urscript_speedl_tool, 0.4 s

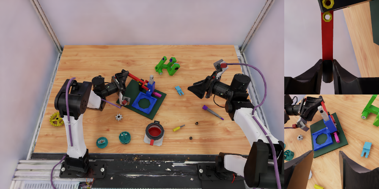R 213 739 491, -77 17 61, 62 40 67, 47. L -96 853 639, 84 13 53, -22 97 12, 18. Camera 954, -2 86 52, 100 2 0

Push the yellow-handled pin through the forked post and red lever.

speedl(in_tool([0.000, 0.000, 0.000, 0.00, 0.00, 0.00]), a=5) # right
rq_move(117) # right
speedl(in_tool([0.009, 0.001, 0.006, 0.00, 0.00, 0.00]), a=5) # left
rq_move(248) # left
